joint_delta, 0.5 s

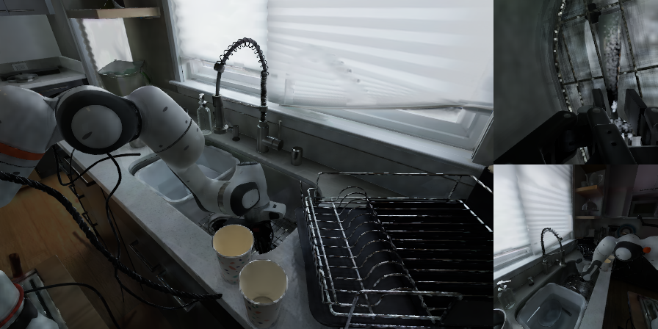R joints -9 48 -11 -102 -23 147 22, 573 -262 -191, -14 -33 -93, 31 88 -36, 24. Camera 126 -572 537, 64 55 -53, 64 -77 -3

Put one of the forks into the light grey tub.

R502502498498500504501476
